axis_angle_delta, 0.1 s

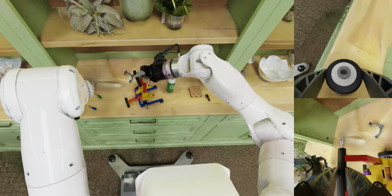R 530 73 220, 28 76 -59, 20 -65 -74, 15. L 472 438 48, 17 48 -86, 87 34 36, 56. Camera 85 53 809, 50 -2 -87, -5 -100 0

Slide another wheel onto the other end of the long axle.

right position: 0.0 0.0 0.0; rotation: 0.14 -0.75 0.65 0.1; gripper: 0.0
left position: -0.1 -3.9 0.2; rotation: -0.68 -0.29 0.67 8.9; gripper: 1.4
